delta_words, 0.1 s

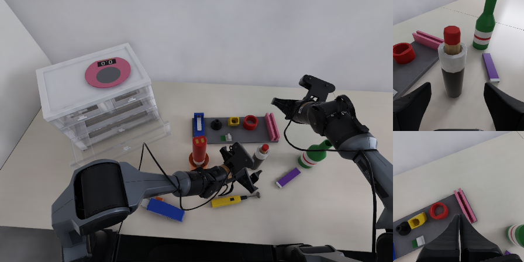R 307 482 378, 15 75 64, 91 15 -39, 0. L 185 602 247, 74 49 45, 52 0 -85, 71. Camera 709, 1 85 53, 100 -1 0

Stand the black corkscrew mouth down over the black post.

R right 0 L right 6 down 1 away 11 cw 1 tipleft 1 close 1
